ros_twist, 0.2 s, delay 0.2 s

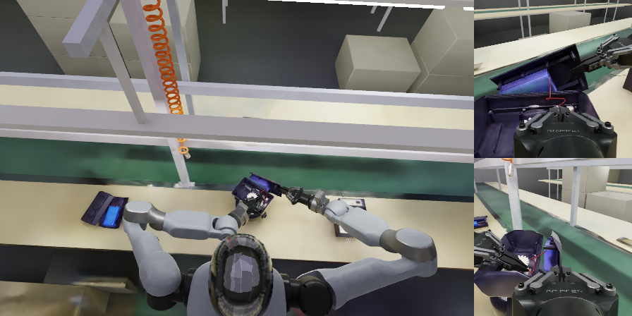R 490 -180 200, 51 77 -37, 83 -55 0, 5. L 455 -107 164, 70 -54 -47, -62 -79 0, 5. Camera -87 14 1412, 52 1 -86, 5 -100 2

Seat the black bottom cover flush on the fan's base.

right_twist: {linear: {x: 0.000, y: 0.000, z: 0.000}, angular: {x: 0.00, y: 0.00, z: 0.00}}
right_gripper: {position: 0.000}
left_twist: {linear: {x: -0.005, y: 0.004, z: 0.017}, angular: {x: 0.00, y: 0.00, z: 0.00}}
left_gripper: {position: 0.018}
